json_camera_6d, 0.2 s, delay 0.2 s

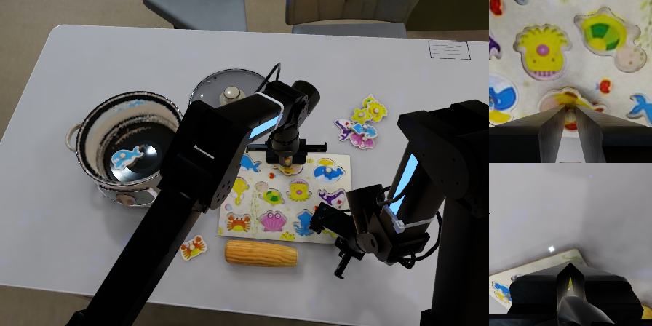R 220 159 836, -4 18 98, -53 83 -17, 0. L 99 5 909, 13 47 87, -99 -2 16, 10. Camera 850, -6 -46 -89
{"right": {"position": [0.220, 0.159, 0.836], "rotation": [0.845, 0.531, -0.058, -0.533, 0.828, -0.174], "gripper": 0.000}, "left": {"position": [0.099, 0.005, 0.909], "rotation": [-0.088, 0.884, -0.459, -0.987, -0.017, 0.158], "gripper": 0.010}}

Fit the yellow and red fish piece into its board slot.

{"right": {"position": [0.224, 0.173, 0.834], "rotation": [0.849, 0.520, -0.094, -0.527, 0.823, -0.212], "gripper": 0.000}, "left": {"position": [0.101, 0.007, 0.909], "rotation": [-0.088, 0.884, -0.460, -0.987, -0.017, 0.157], "gripper": 0.000}}
